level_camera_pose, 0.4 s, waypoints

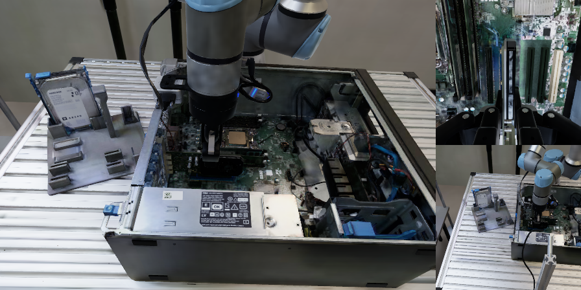R 5 385 330, 0 100 -4, -1 -4 -100, 13. Camera 477, 4 72 69, 100 -5 0
R501596333500600496499496400013

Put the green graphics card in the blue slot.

R501597332500600496499496400000
